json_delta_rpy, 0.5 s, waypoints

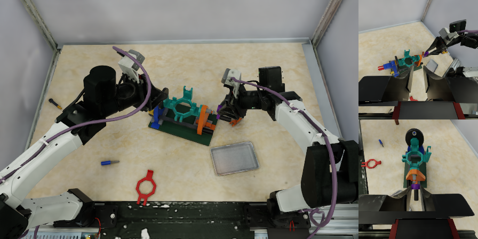R 319 -139 154, 29 84 -47, 94 -33 -1, 24. L 290 48 291, 63 -72 -29, -62 -70 36, 29. Camera -167 -35 953, 49 4 -87, 1 -100 -4

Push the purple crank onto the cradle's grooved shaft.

{"right": {"position": {"x": -6.6, "y": 0.5, "z": -22.2}, "rotation": {"roll": -0.8, "pitch": 4.0, "yaw": -0.1}, "grip": 0.00}, "left": {"grip": 0.34}}
